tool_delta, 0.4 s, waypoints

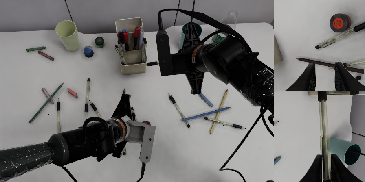R 121 592 338, -17 86 47, -12 -50 86, 8. L -18 705 204, 24 87 42, -16 46 -87, 21. Camera 838, 0 92 39, 100 0 0

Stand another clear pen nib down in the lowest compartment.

R563563502487492443492 L496556505495486546501
